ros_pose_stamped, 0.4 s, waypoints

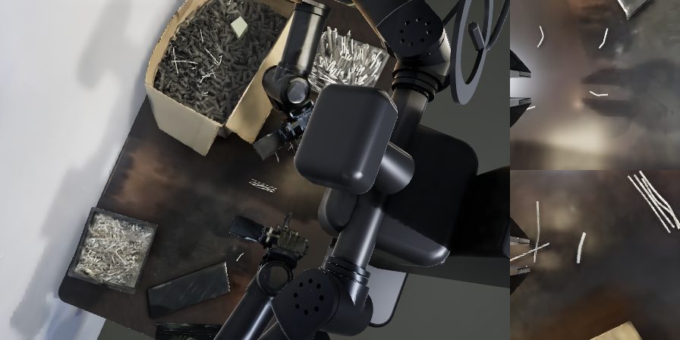R 165 -133 38, 1 0 -100, 82 -57 1, 22. L 97 155 84, 0 0 -100, 2 -100 0, 21. Camera 151 194 1356, 6 -15 -99, -93 -38 0
right_pose: {position: {x: 0.1653, y: -0.1333, z: 0.0384}, orientation: {x: 0.885, y: 0.466, z: 0.004, w: 0.001}}
right_gripper: {position: 0.0221}
left_pose: {position: {x: 0.0972, y: 0.1546, z: 0.0842}, orientation: {x: -1.000, y: -0.009, z: -0.002, w: 0.001}}
left_gripper: {position: 0.0207}

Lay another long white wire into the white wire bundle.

right_pose: {position: {x: 0.1615, y: -0.1451, z: 0.0280}, orientation: {x: 0.787, y: 0.617, z: 0.002, w: 0.002}}
right_gripper: {position: 0.0218}
left_pose: {position: {x: 0.0969, y: 0.1548, z: 0.0841}, orientation: {x: -1.000, y: -0.008, z: -0.002, w: 0.001}}
left_gripper: {position: 0.0217}
